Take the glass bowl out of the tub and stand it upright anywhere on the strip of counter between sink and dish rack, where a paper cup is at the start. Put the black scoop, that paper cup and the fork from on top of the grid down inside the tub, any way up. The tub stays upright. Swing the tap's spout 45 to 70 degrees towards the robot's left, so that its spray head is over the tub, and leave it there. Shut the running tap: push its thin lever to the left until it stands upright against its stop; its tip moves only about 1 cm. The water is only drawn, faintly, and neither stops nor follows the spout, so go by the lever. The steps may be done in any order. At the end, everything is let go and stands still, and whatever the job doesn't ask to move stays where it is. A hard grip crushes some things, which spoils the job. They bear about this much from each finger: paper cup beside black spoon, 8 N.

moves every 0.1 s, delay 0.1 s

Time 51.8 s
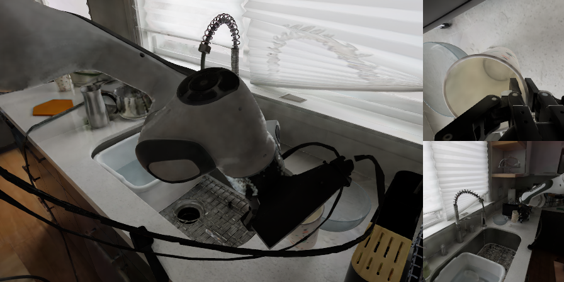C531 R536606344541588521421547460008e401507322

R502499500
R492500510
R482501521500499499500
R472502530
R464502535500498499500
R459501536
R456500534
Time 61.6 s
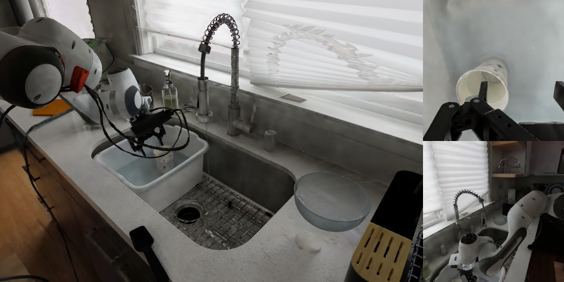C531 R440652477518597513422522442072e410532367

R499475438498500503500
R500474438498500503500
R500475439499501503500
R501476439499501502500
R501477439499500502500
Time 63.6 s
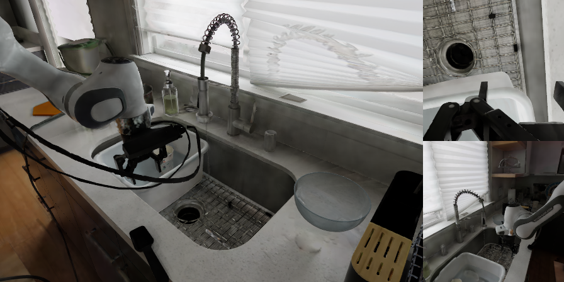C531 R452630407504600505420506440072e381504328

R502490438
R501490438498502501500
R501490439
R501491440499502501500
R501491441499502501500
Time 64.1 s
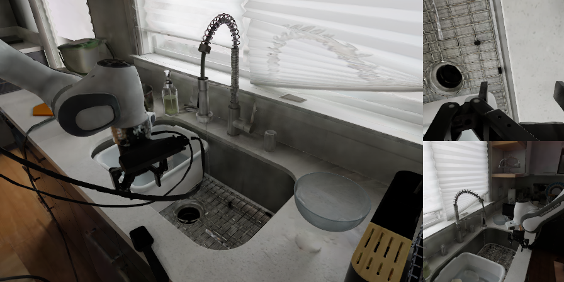C531 R455627388503600502420503441072e373503322

R500492441
R498494456
R497495459
R496496463499501500500
R497496462
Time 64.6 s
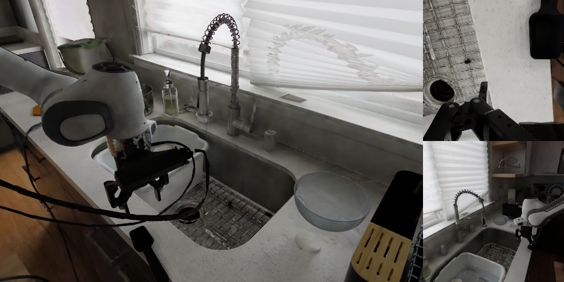C531 R458624372501600502419502441072e367503317

R497497469
R498497471
R497498473
R497499474
R497499475
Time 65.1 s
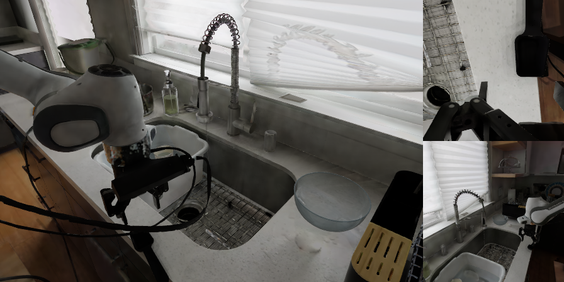C531 R459623365500600502419501441072e365503316

R497499476
R497499477498501500500
R497499478
R497499478
R496499481
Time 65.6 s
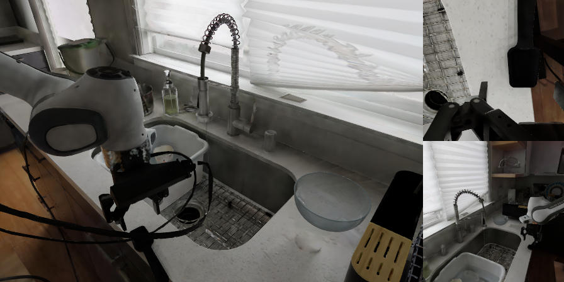C531 R459623361500600501419501441072e364504315

R496499484
R495499486
R495499487
R495500488
R495500488
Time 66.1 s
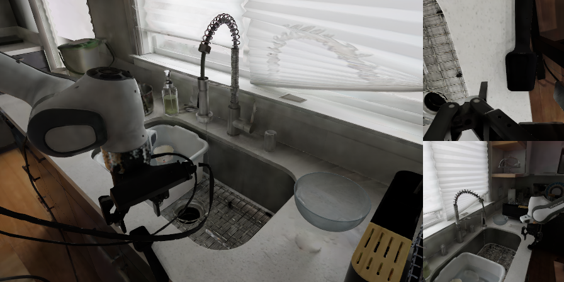C531 R460623359500600501419500441072e363504314

R495500489
R496499493
R498499496
hold
hold
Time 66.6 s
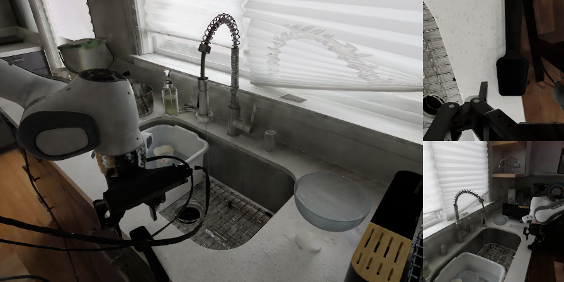C531 R458623356501600500419500442072e361504314

hold
hold
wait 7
R501500501
R502499502
R502499502
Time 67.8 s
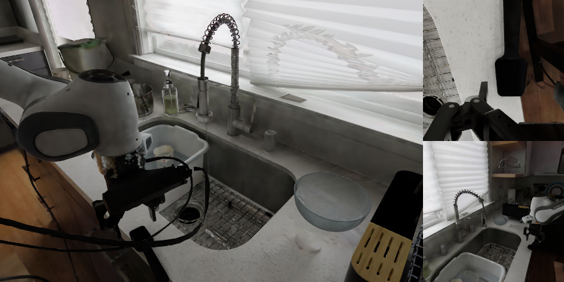C531 R458623356500600500419500442072e360504314

R502499502
R501499501
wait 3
R500509501
R500518501
R501527501
R502533502500499499500
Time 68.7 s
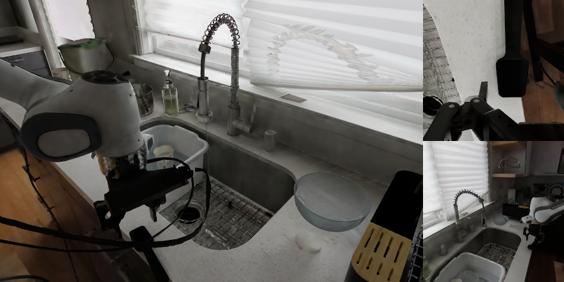C531 R458625356500600500419499442072e362504314

R501531502
R500527502
R500521502
R499517502
R499513502
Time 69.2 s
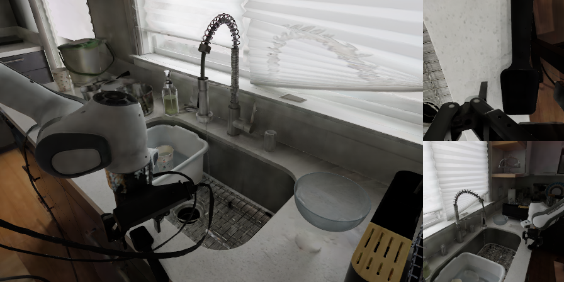C531 R459633356498600499419498442072e370503317

R498510502
R498507502
R498506502
R498505502501499498460
R497504502501499498460
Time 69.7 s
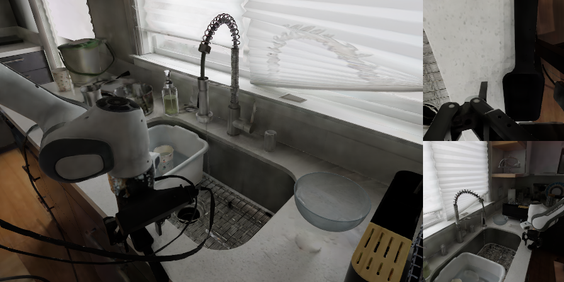C531 R460636357498600499419498442071e372503318

R497504502501499497460
R498503502501499497460
R497503501501499498460
R497502500501499499460
R496502499500500499460
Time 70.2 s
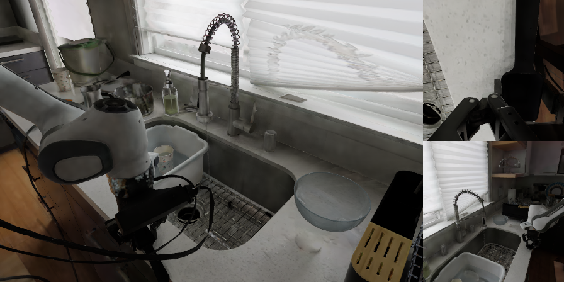C531 R460636357500600500419500441044e372503318

R496502499500500500460
R496502499
R496502499
R497502498
R497502498
R497489498
R498477498
R498464498
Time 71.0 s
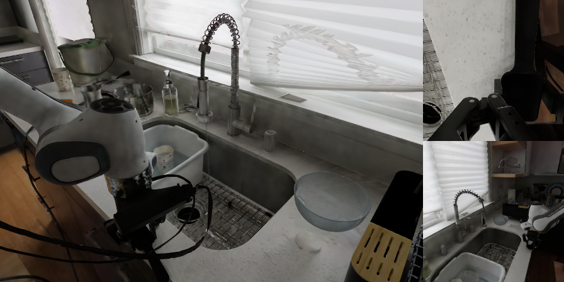C531 R459636357501600500419501441044e370503317

R499453499
R500459500
R501468500
R501480499
R501487499
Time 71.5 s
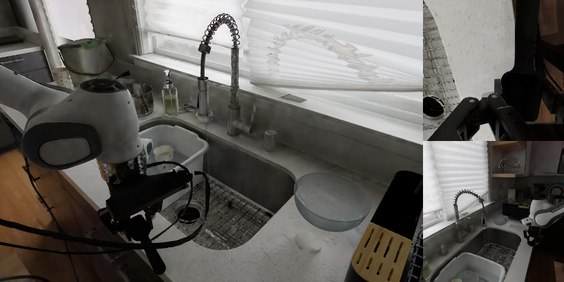C531 R459627357502600501420502441044e363504314

R502490499
R502491500
R502491500
R503493501
R502496500
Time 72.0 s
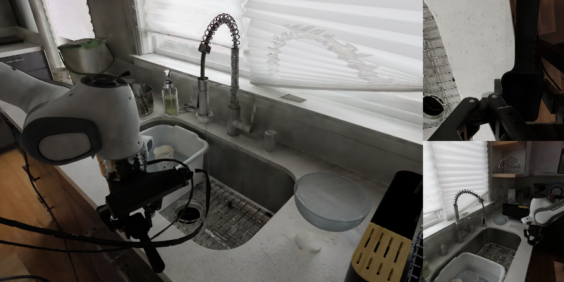C531 R459625357501600500419501441044e362504314

hold
hold
hold
hold
R496502514500502500490
R493503528500503500490
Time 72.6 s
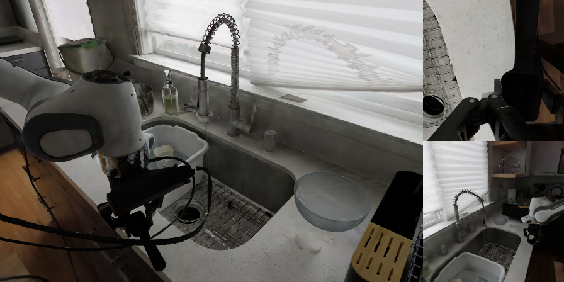C531 R459624357500600500419500441044e363504314

R490504541500505500490
R489505550500506500490
R490505553501506500490
R491506554502507500490
R493506554502507501490
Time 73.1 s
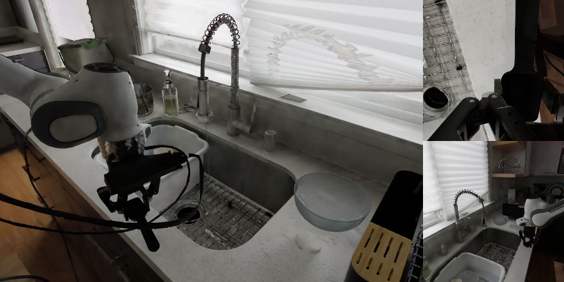C531 R454624370501600498417500444044e364503315

R494507554502507500490
R494507555502507500490
R493507556503508500490
R493507556503508500490
R493507556503507500490
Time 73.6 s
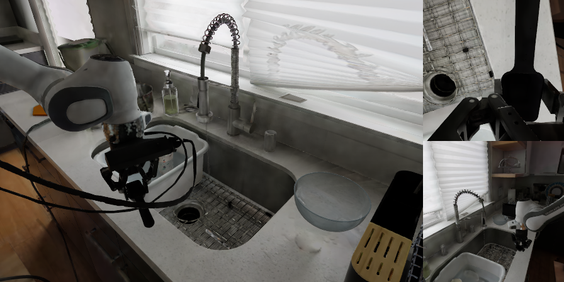C531 R450624387501600497414499450044e370503320

R493507557503507501490
R493507557503507500490
R493507557503507500490
R494507556502507500490
R494506556502506500490
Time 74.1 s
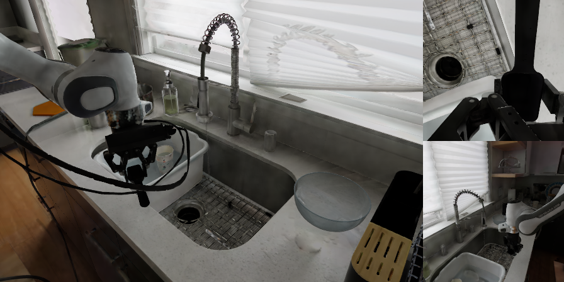C531 R446624404500600498410500456044e376503326

R494506556502506500490
R493506556502506500490
R492506556501506500490
R491508556501506501490
R491509556501507501490
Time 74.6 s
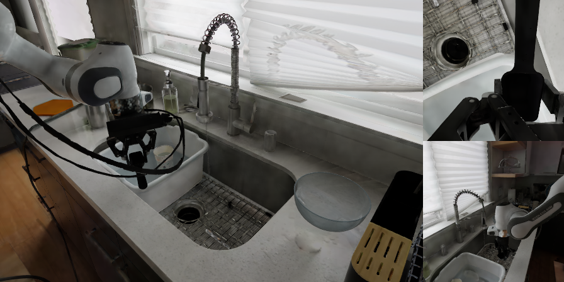C531 R442625422502600499408501462044e384505333

R490512555501507502490
R490514554500507502490
R489518553500507502490
R489521552500507502490
R489526551500508502490
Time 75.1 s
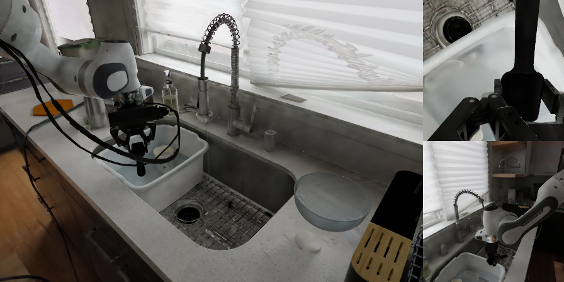C531 R439627440502600500405502469044e394510342

R490529549500508502490
R491533546500508502490
R492537544500508502490
R493541540501508502490
R494544538501508502490
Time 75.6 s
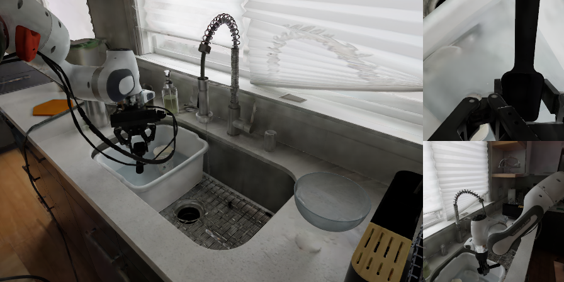C531 R435637454502600499403501477044e402517353

R495546536502507501490
R496548535502507501490
R496550533503507501490
R496551531503507501490
R496551530503507500490
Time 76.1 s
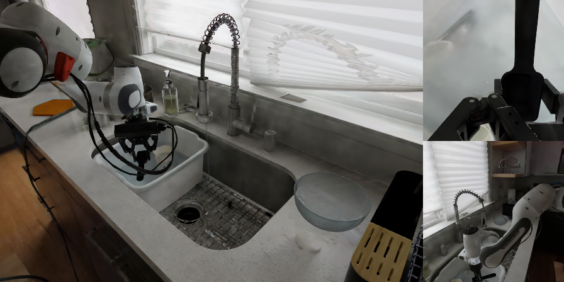C531 R433652462501600497401500485044e408527363

R496551530503507500490
R496550530503507500490
R496551529503508500490
R496549526504507500490
R497546523504505500490
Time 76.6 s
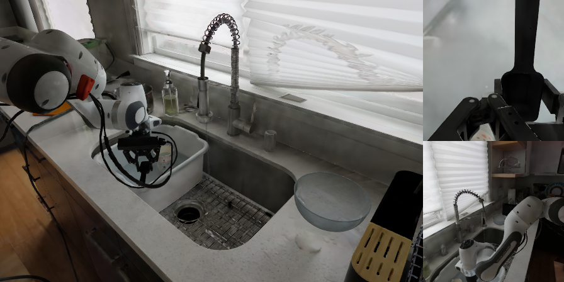C531 R432669468501600497400500492044e410539373

R498535519504504500490
R498530516503503500490
R499525514503502500490
R498523513503501500490
R498518512503501500490
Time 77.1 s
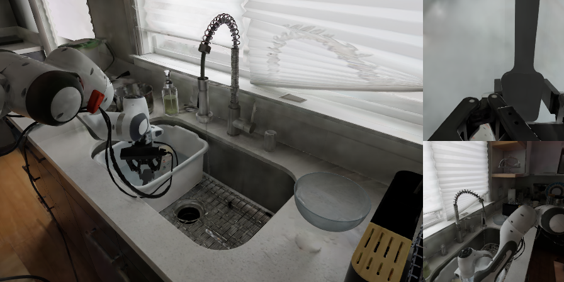C531 R432680471501600497400500495044e411547378

R497517511504501500490
R498516510504501500490
R497515509503502500490
R497515509503502500490
R497515509503501500490
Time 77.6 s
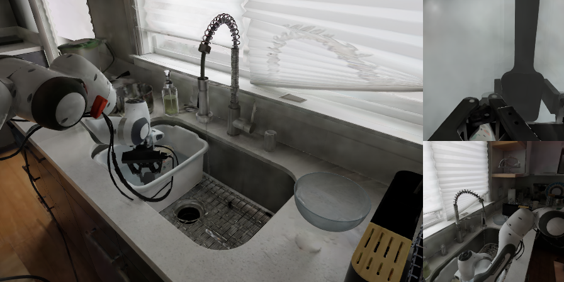C531 R432685472501600497400500495044e412550380

R497513509503501500490
R497512509503501500490
R497511509504501500490
R497510508504501500490
R497509508503501500490
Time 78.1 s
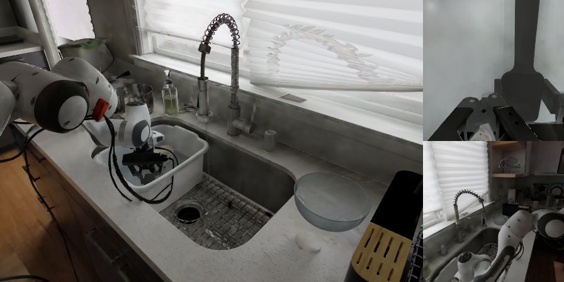C531 R432687472501600497400500495044e412552380

R497508507503501500514
R497507507503501500513
R497506507503501500513
R497506507503501500507
R497506506
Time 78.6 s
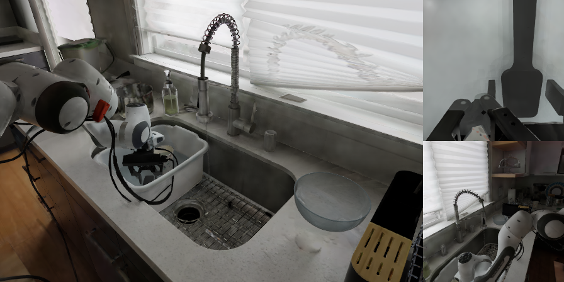C531 R432688473501600498400500495056e412553381

R498504504
R499502503
hold
hold
hold
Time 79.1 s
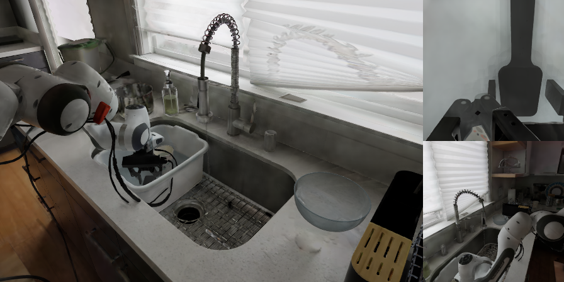C531 R431689474500600500400500496056e412554381

hold
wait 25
R500478497
R501456496
R504438488499497500474
R506427479499495501474
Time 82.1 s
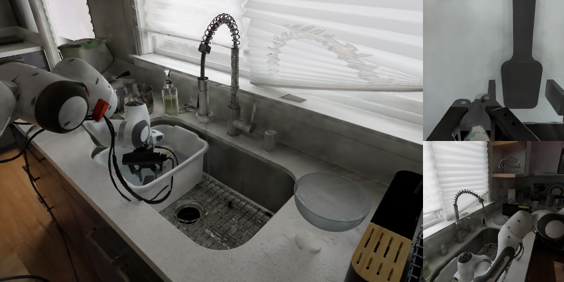C531 R432685475502600500400502496055e411551380

R509428465498491502476
R511433455497488502485
R512439449497486503495
R511443448498486503500
R509450453498486503500
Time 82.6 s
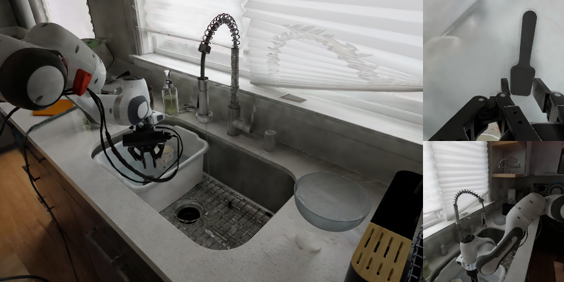C531 R439660465504600497401503485029e410534368

R507455457498487502500
R506460462498487502500
R506463465499487503500
R509466465499488503500
R512467465500488503500
